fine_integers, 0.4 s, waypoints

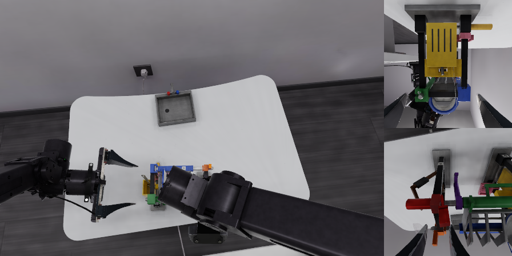R 221 -53 163, 34 -4 -94, 13 99 0, 28. L 249 127 130, -10 -92 -39, 99 -11 0, 87. Camera 135 -7 743, 37 -5 -93, -13 -99 0
22080,-5288,16256,1820,27887,-289,2764,24913,12726,13007,15947,14239,-10534,8701

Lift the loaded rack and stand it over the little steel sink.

22170,-5313,16072,1788,27881,-285,2780,24478,9919,11932,15672,14142,-10722,8800
